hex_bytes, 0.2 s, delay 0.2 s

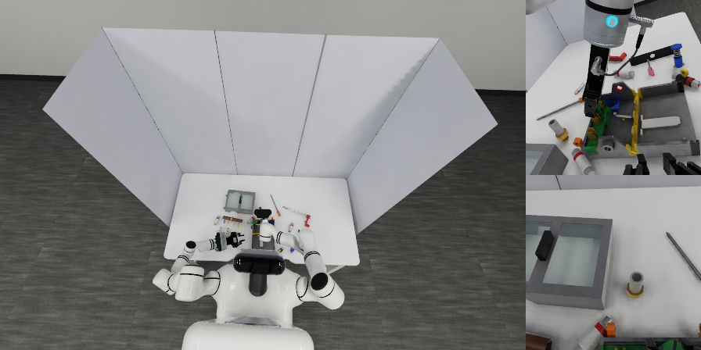R 27 1437 494, -1 86 51, 100 0 2, 30. L -108 1418 378, 77 55 32, 17 31 -94, 24. Camera 1504, 1 87 50, 100 -1 0

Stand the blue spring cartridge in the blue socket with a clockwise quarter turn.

7F88036A780F7F37E864B8008008008008008009F6
